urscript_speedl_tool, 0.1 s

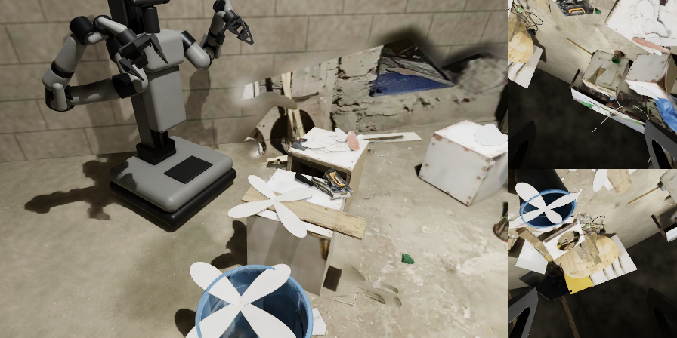R -310 275 952, 66 61 -44, 74 -41 54, 89. L -23 273 1366, 65 61 -46, 23 42 88, 89. Base. Camera 1064, 0 56 83, 100 0 0

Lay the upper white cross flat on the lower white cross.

speedl(in_tool([0.000, 0.000, 0.000, 0.00, 0.00, 0.00]), a=5) # right
rq_move(3) # right
speedl(in_tool([0.000, 0.000, 0.000, 0.00, 0.00, 0.00]), a=5) # left
rq_move(2) # left
set_base([0.048, -0.016, 0.01])
